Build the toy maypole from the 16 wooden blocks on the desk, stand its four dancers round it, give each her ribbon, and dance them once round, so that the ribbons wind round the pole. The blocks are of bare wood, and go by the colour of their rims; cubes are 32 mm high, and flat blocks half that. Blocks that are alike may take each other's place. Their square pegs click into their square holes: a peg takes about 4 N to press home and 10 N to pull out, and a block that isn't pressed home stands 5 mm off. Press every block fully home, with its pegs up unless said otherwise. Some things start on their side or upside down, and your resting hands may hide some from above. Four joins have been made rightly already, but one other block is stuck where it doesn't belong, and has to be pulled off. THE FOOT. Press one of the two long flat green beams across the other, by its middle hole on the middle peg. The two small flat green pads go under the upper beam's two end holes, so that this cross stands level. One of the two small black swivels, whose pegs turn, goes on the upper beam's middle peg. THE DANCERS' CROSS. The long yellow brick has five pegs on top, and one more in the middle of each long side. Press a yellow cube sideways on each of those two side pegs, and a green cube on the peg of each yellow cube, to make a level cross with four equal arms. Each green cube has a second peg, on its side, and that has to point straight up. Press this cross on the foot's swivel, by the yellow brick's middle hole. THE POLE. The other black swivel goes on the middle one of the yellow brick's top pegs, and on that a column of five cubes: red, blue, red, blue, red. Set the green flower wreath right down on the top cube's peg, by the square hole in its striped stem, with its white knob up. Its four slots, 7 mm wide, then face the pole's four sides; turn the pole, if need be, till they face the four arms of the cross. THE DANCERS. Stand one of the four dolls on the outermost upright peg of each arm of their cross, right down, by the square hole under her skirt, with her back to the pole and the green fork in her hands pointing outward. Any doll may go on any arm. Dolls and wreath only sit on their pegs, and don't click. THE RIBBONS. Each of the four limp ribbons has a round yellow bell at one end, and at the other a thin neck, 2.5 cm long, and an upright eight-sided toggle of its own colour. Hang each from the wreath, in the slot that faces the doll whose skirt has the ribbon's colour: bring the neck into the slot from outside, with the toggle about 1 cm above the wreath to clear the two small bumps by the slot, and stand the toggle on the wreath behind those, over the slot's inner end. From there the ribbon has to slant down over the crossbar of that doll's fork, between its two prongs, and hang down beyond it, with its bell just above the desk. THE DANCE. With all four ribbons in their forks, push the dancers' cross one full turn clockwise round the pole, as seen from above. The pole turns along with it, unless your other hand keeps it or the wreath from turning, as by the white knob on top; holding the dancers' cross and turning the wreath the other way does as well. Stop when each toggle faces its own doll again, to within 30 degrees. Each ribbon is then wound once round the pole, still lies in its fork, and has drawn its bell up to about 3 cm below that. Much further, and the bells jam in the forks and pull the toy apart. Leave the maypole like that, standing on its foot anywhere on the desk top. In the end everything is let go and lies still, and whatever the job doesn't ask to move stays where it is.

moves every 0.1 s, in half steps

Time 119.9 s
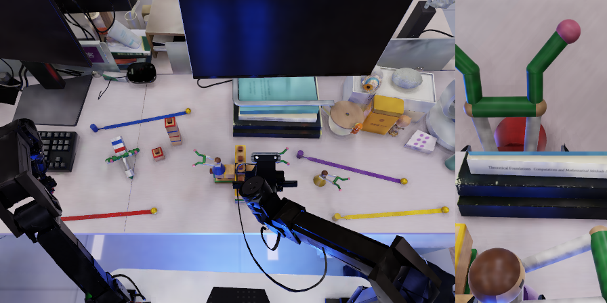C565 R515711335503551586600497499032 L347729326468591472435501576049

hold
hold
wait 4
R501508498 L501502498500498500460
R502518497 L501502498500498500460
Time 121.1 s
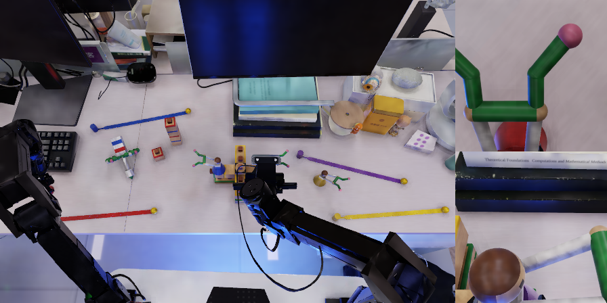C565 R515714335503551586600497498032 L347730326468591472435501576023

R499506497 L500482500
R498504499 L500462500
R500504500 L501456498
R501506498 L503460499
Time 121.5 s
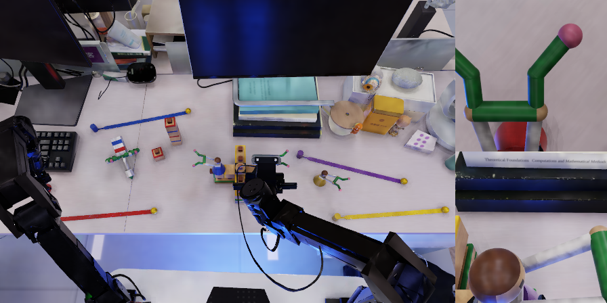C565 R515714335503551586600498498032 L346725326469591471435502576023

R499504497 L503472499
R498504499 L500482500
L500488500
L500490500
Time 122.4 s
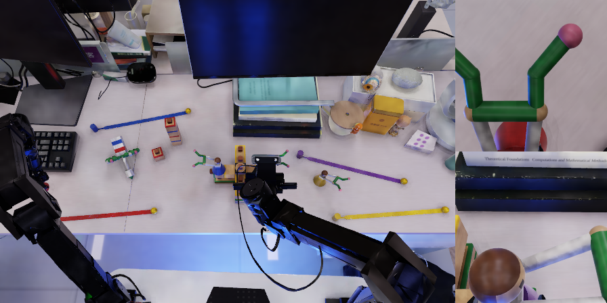C565 R515715336503551586600498498032 L347723326468591472435501576023

hold
hold
R501500498500500500525 L520486514503510499490
R500498500500500500525 L539472525504520500490
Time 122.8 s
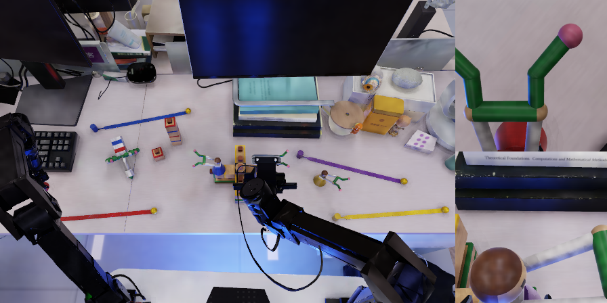C565 R515715335503551586600498498046 L348721326467591473437500578023

R500496500500500500517 L570450546509538501490
R500496500 L593440562512550500490
R500480477 L602434567513556501490
R497466454 L604436568513558501490
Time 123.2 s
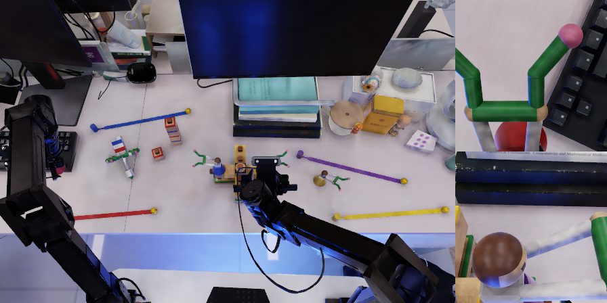C565 R515714333502552585600497499055 L366708338460591492465493593023

R517456440492496486500 L607442563510558499490
R543458439481492473500 L612446559510560499490
R571478470464480458500 L618454551507562500490
R583498498452470451500 L622456549506562501490
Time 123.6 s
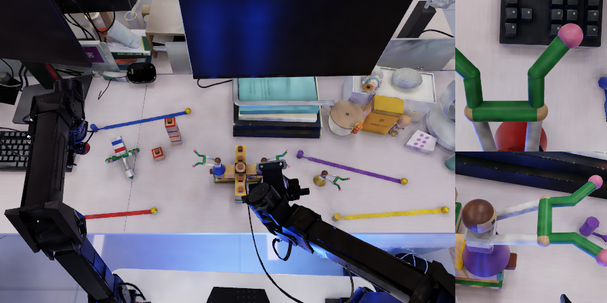C565 R523708325506565576598481509055 L387697348460591513503487599023

R595508512444460453500 L628468543504564500490
R596506510441452463500 L633474539503564502490
R596504510436448474496 L635476535505564503490
R598506511435444480500 L636480534503564502490
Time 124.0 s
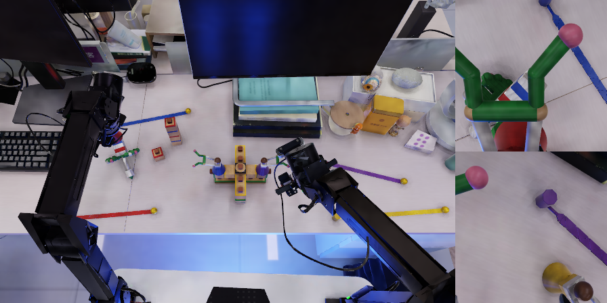C565 R543709330505588547586472543053 L412692354467590529542487590023

R603524507438440496500 L638484530503566502490
R607536507439438508500 L640486527502566504490
R575532502459452515500 L641496520500564504490
R540522498475466515500 L644506515500564504490
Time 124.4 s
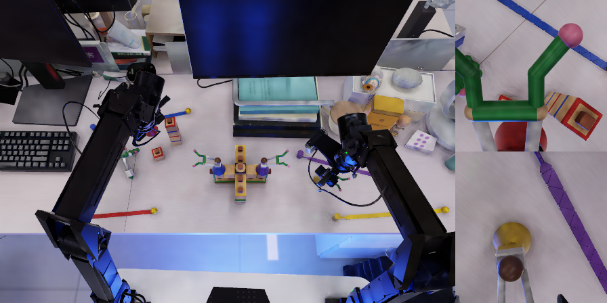C565 R562715332492599515570495571052 L438689357479589541575488565023

R508506495488480512500 L643524505496562507490
R499500497497490505500 L642528500496560507490
R493496496501494503500 L641534497496558507490
R494496499 L639538493496558507490
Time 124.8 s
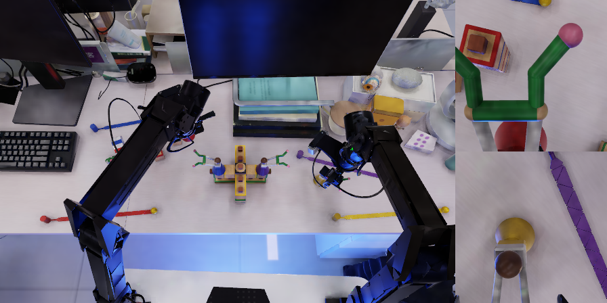C565 R563716332488599511566499575052 L464694356490590543595495532023

R494496499 L641540490496558507490
R494496499 L640540487496558507490
R496496500 L605530492497542505490
R498496499 L569522497498528503490
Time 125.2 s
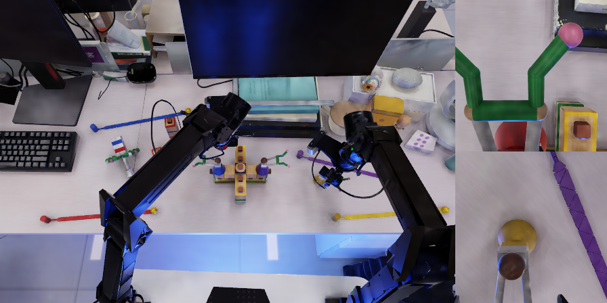C565 R563716332488599512565499576052 L487700352499591542600501501023

L531510502500512500490
L512506503
L508504502
L508504502
L510504503
L508506502
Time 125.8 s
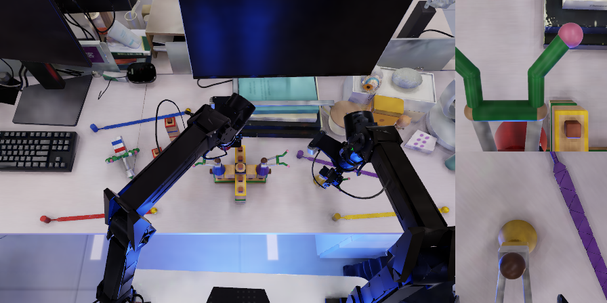C565 R563715332487598512565499576052 L488701353499591542600502498023

L507504504
L505504503
L503502502
hold
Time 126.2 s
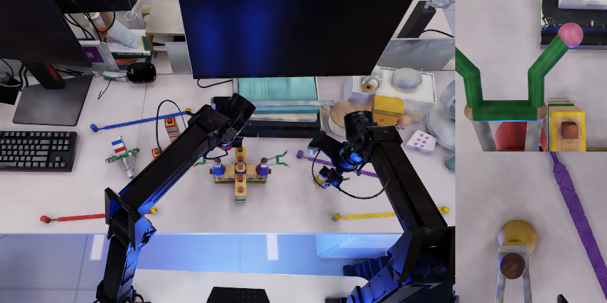C565 R563715332487598512565499576052 L489701353500591542600501498023

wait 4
R496516502 L514502499
R495532504 L529504498
R491558511 L547512495
R488578516 L558518492499496502490
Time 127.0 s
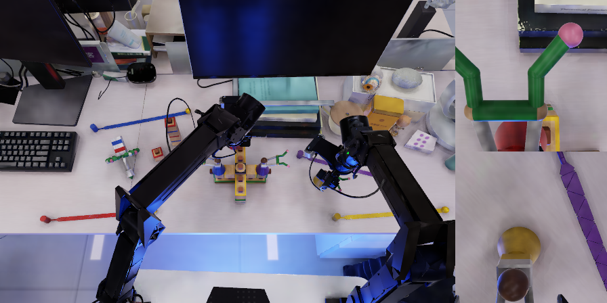C565 R562723332487599511564500576052 L497703354502590543600500497023

R489564514 L534522494
R495540513 L505524496
R498516511 L492512502
R500508507 L492500505
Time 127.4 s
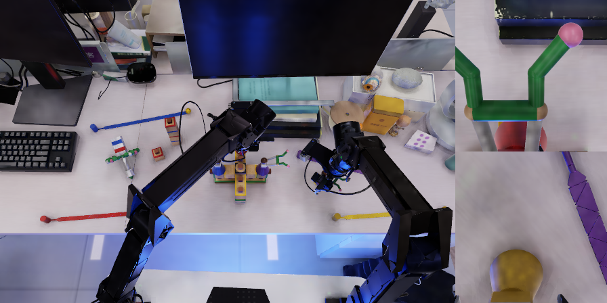C565 R560729333487598512564499576052 L500707352501591541600500497023

R501506503 L495494504
R501504503 L495496501
R501504503 L495494501
R501504503 L495494501
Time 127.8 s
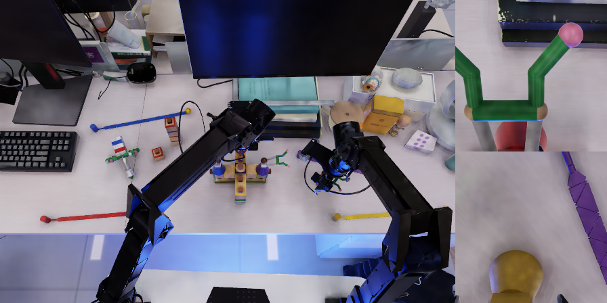C565 R560730333487598512565499576052 L500707353500591542600501498023

R501504503 L496496500
L497496501
hold
hold
hold
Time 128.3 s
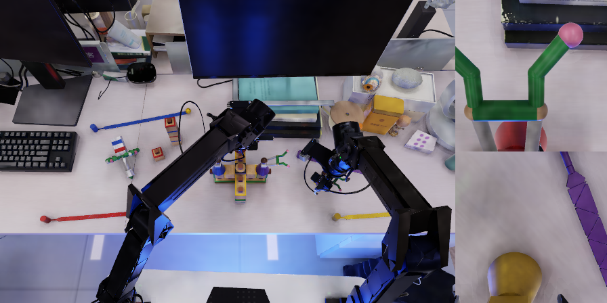C565 R560730334487598512565499576052 L499707353500591542600501499023

R500500500500498500460 L498506499
R500500500500498500460 L498516499
R500500500500498500472 L502522501
R500498500500500500487 L503522502498500499490
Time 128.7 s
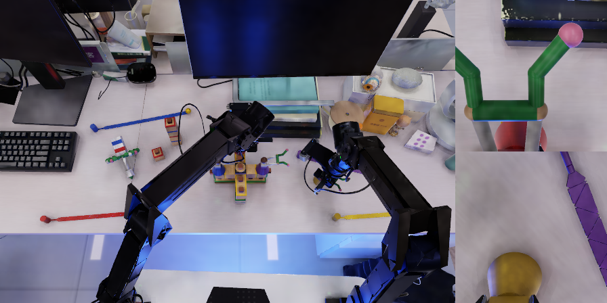C565 R561730334487598512565499576023 L499709353499591542600501499023

R500498500500500500487 L502514501
R500500500500500500487 L502508501
R500480500 L503508499
R500462500 L503508499
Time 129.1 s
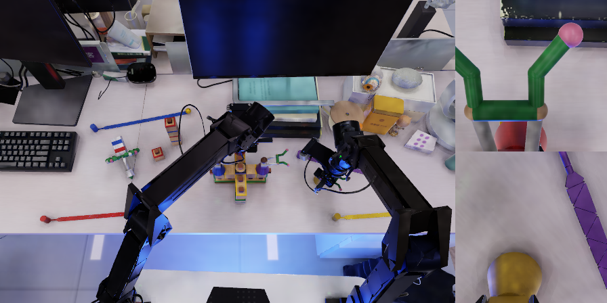C565 R560728334487599512565499576023 L499709353499591542600501499023

R501458498 L503506499
R500462496 L503506499
R500478496 L503504499
R501490498 L503504499
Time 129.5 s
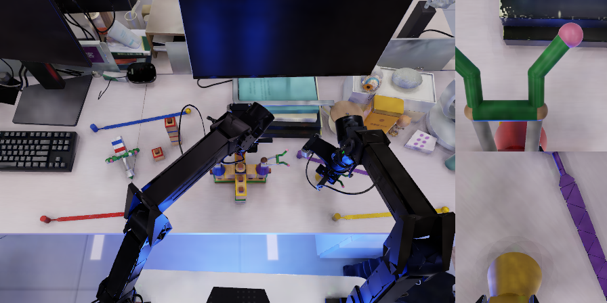C565 R560723334487599511565500576023 L499710353500591542600501499023

R501494498
R500494500
R500496500
R500496500
R500496500
hold
